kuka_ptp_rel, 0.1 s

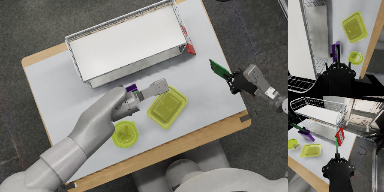R joints -17 86 -44 -120 58 -13 -15, 324 -248 191, 72 40 -57, 48 -88 0, 4. L joints -81 36 108 -103 -40 59 -25, 389 110 188, 17 -7 -98, -99 -5 -16, 4. Camera 285 88 1378, 7 -3 -100, -38 -92 0

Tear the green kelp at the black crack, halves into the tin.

R: GRIP(0.0)
L: PTP_REL {A1 0.81, A2 -0.31, A3 0.16, A4 0.69, A5 0.19, A6 -0.46, A7 0.52}
L: GRIP(0.0)
